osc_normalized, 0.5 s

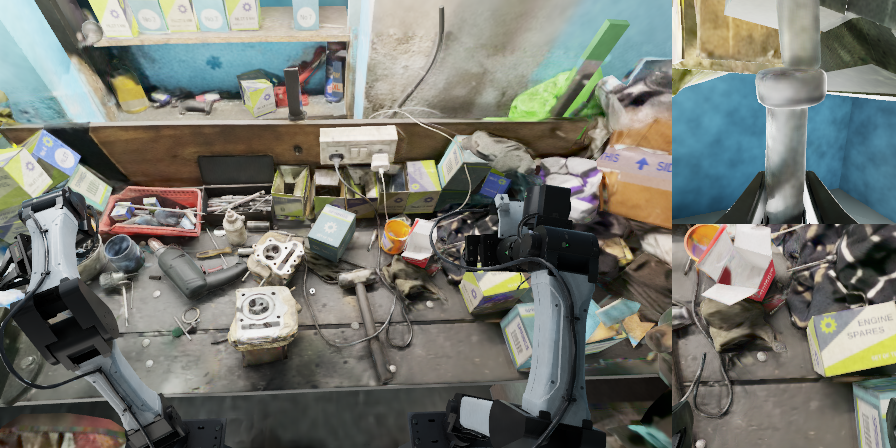R 276 -352 306, 49 1 -87, -1 -100 -1, 98. L 263 615 258, -44 83 -34, -85 -51 -15, 19. Camera -98 -24 965, 57 -3 -82, -3 -100 1

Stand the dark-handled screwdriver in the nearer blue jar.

[0.000, 0.000, 0.000, 0.000, 0.000, 0.000, -1.00, 0.053, -0.036, -0.235, 0.006, 0.102, -0.060, 1.00]
